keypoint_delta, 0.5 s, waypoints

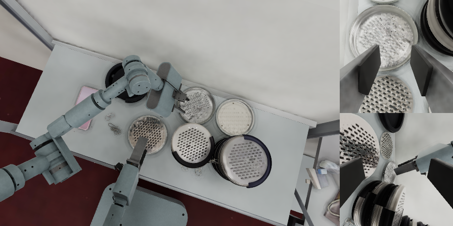R -88 784 34, 29 37 88, 12 -93 35, 88. L 50 843 191, 47 87 -15, -31 0 -95, 42. Camera 914, 0 98 19, 100 0 0

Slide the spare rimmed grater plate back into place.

R500500500500500500499500500 L494494499499500496501500504
